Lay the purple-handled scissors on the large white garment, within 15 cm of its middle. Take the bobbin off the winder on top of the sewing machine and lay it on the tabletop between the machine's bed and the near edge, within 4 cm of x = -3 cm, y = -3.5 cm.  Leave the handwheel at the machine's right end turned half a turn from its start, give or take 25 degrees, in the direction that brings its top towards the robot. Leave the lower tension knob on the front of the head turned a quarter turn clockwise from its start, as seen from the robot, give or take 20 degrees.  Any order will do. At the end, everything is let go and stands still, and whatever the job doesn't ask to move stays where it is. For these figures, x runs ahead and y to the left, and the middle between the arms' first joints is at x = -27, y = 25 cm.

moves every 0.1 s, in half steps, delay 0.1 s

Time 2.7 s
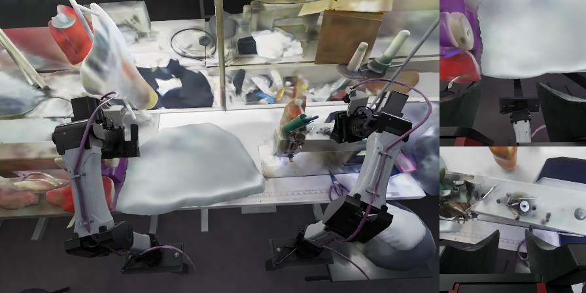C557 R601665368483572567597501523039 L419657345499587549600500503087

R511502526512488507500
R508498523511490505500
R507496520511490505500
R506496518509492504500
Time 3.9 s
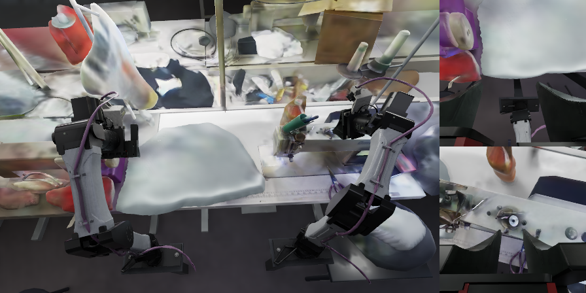C557 R605667375476566572595502531035 L419657345499587549600500503087

R501488503
R501490503
R501490503
R501490503
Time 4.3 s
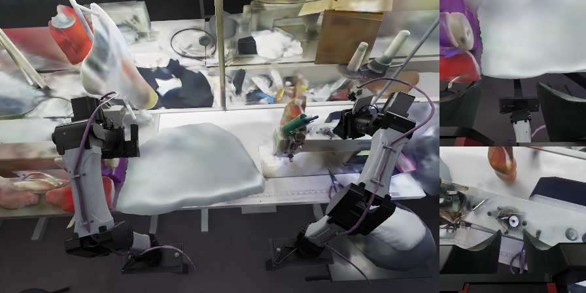C557 R605667375474564572595503531035 L419657345499587549600500503087

R501492503
hold
hold
hold
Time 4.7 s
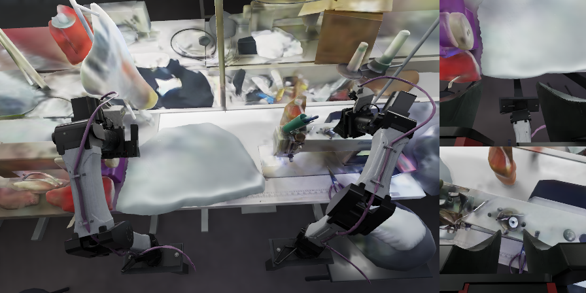C557 R605666375474564573595502532035 L419657345499587549600500503087

hold
R498512510
R496524520
R495534524
R491548516495502502500
R488554508490502504500
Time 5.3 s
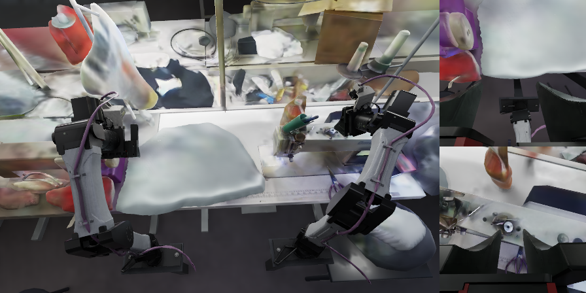C557 R607666378476561575595499532035 L419657345499587549600500503087

R488552502490502504500
R491540501492502503500
R490532498493502501500
R490524498495502502500
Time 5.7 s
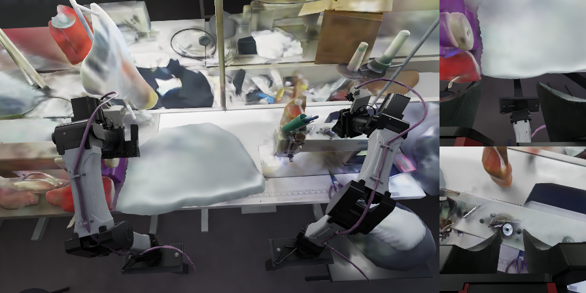C557 R607670379476562574595500531035 L419657345499587549600500503087

R488522497495500502500
R488522497495500502500
R488520497
R491514496
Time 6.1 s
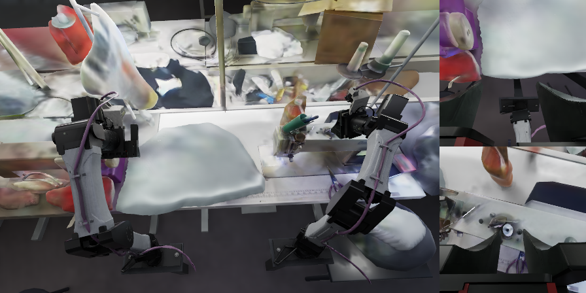C557 R606672379475563573595501531035 L419657345499587549600500503087

R494504498498502499465
R497500497500502500465
R501494498501502498484
R503496497501500498484
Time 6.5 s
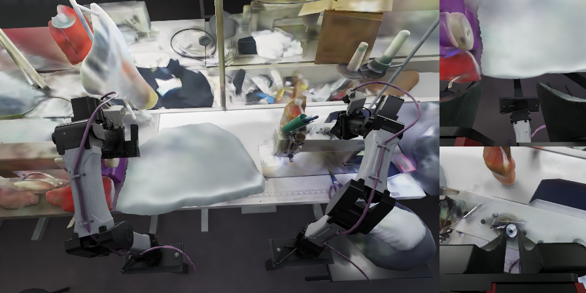C557 R605674379475564572595503531018 L419657345499587549600500503087

R503496497501500498484
R503484499
R503472499
R503454499
R503438503
R505456504
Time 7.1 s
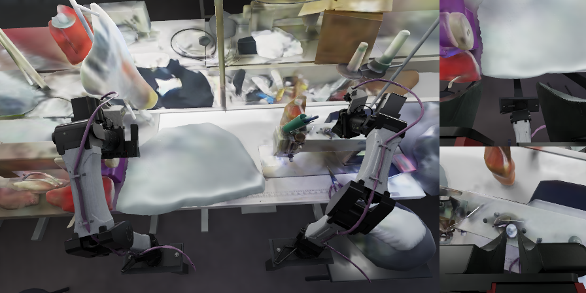C557 R605670378475564572595502531018 L419657345499587549600500503087

R507478509
R505500509
R505504509
R506500507
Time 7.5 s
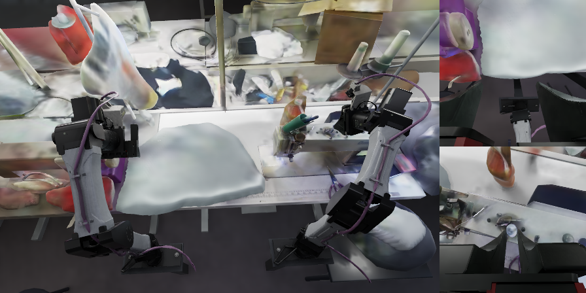C557 R605666378476564573595501530018 L419657345499587549600500503087

R506500507
R504500506
R500498504
R499496502
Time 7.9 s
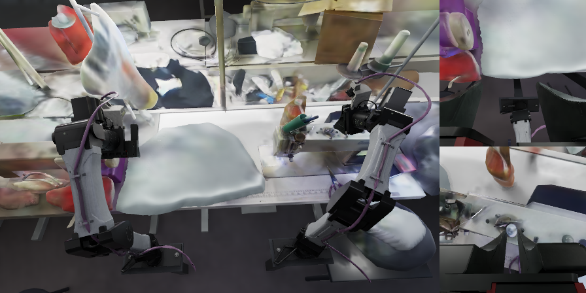C557 R605666379476565572595502530018 L419657345499587549600500503087

R497496501
hold
hold
hold
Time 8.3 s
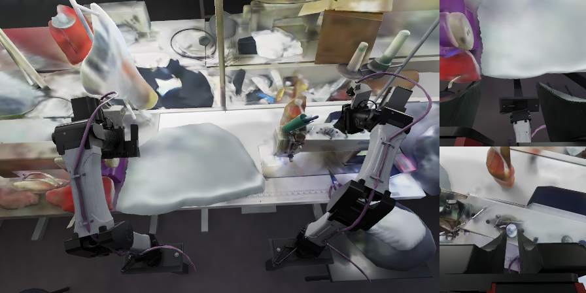C557 R605666379475564573595502531018 L419657345499587549600500503087

hold
hold
R490506472502504501490
R480510444502508501490
R471514419502510501490
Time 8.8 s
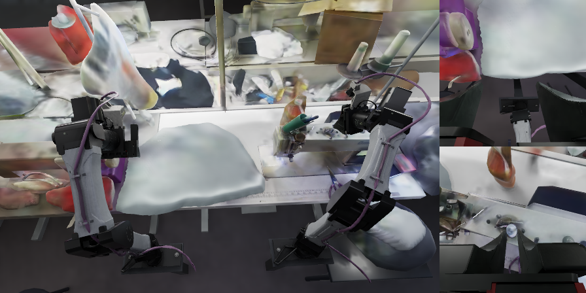C557 R604667377475564572595502531018 L419657345499587549600500503087

R479498435504510500490
R481502436504512500490
R479520431502514501490
R473530418501516503490
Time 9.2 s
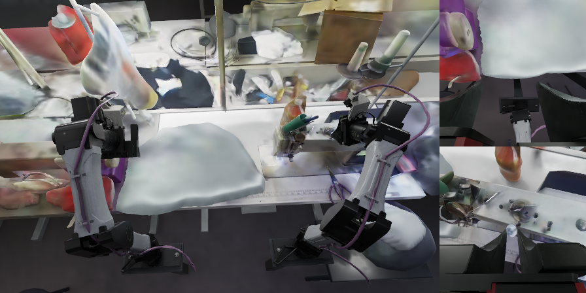C557 R600667367477563574596501529018 L419657345499587549600500503087

R472534421502516501490
R470544427502518501490
R475552440497516501490
R475566451495516502490
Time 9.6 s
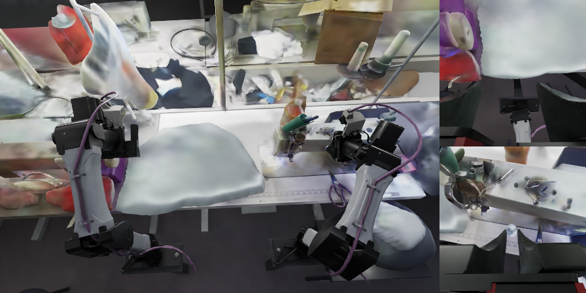C557 R594672355481561577597500524018 L419657345499587549600500503087

R474576463496516500490
R471584464495516502490
R467588469493514501490
R469590474493514501490
